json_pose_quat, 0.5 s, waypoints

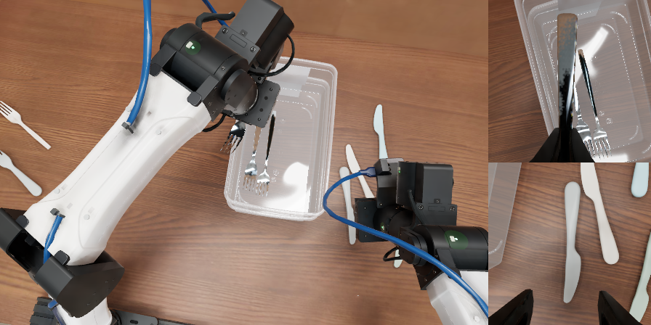R 289 -206 128, 35 8 -93, 22 -98 0, 45. L 412 38 235, 36 -12 -93, -25 -97 3, 7. Camera 141 3 754, 30 5 -95, 17 -99 0
{"right": {"position": [0.289, -0.206, 0.128], "rotation": [0.020, -0.977, -0.108, -0.181], "gripper": 0.045}, "left": {"position": [0.412, 0.038, 0.235], "rotation": [0.040, 0.974, -0.119, 0.188], "gripper": 0.007}}

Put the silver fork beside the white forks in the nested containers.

{"right": {"position": [0.289, -0.207, 0.129], "rotation": [0.018, -0.977, -0.105, -0.183]}, "left": {"position": [0.405, -0.033, 0.153], "rotation": [-0.005, 0.983, 0.001, 0.184], "gripper": 0.000}}
